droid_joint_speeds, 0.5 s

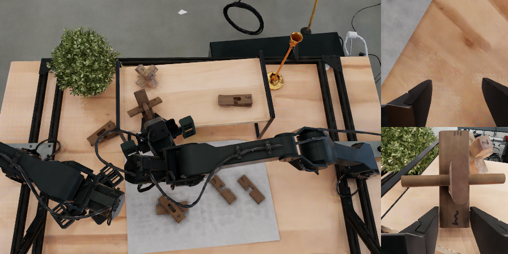R joints 7 139 125 -39 61 50, 97 115 177, 85 37 -38, 40 -92 0, 28. L joints -22 80 50 -61 0 26, -85 266 77, 0 2 -100, -66 75 1, 45. Camera -201 26 926, 35 -2 -94, -2 -100 1

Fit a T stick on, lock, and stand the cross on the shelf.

[0.00, -0.01, -0.07, 0.07, 0.00, 0.00, 1.00, 0.00, 0.00, 0.00, 0.00, 0.00, 0.00, 0.42]
